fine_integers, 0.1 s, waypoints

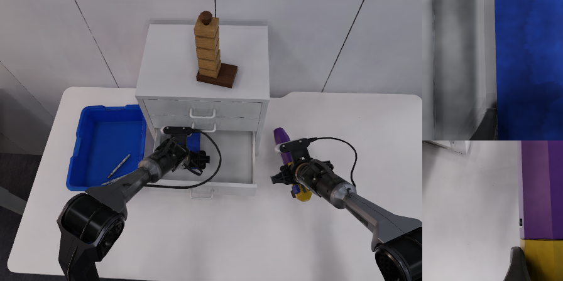R 361 -201 134, 44 2 -90, 25 -96 10, 44. L 394 130 122, 34 0 -94, -1 -100 0, 88. Camera 1 7 1014, 46 4 -89, 2 -100 -4
36066,-20084,13450,29871,4151,7038,4390,39372,12970,12250,30928,-141,5453,8793

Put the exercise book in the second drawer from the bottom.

36086,-20066,13458,29925,4202,7047,0,39424,12937,12471,30863,-135,5518,4712
